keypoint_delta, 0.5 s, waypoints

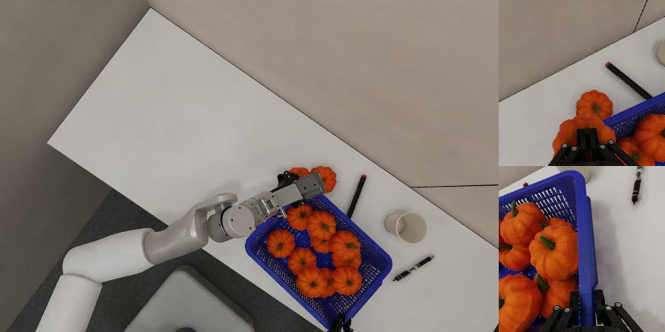R 257 920 -340, 34 59 73, 68 38 -63, 17. L 137 819 25, 66 67 34, 46 0 -89, 4. Camera 1012, 0 100 8, 100 0 0

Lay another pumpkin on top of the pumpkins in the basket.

R500500500511507489488494510 L479535329512497461525497456
